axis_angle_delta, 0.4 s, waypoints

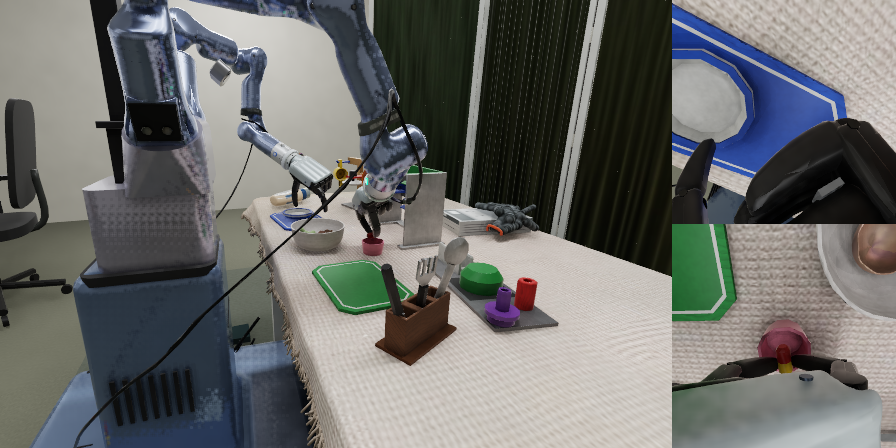R 393 -79 40, 15 -1 -99, -3 100 -1, 11, tips -11 80 129, -9 115 135, -16 85 83, -34 84 78, -53 89 76. L 312 197 50, -14 -11 -98, 61 -79 0, 99, tips 20 38 128, 20 153 136, 23 85 77, 39 86 69, 57 92 62. Camera 102 -782 286, 27 92 -28, 96 -28 0

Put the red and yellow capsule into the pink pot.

right position: -0.2 -0.1 -1.1; rotation: -0.10 0.71 0.69 0.2; gripper: 0.0; index: 0.0 0.0 0.0; middle: 0.0 0.0 0.0; ring: 0.0 0.0 0.0
left position: -0.1 0.0 0.0; rotation: -0.20 -0.22 -0.96 0.1; gripper: 10.4; thumb: 0.0 0.0 0.0; index: 0.0 0.0 0.0
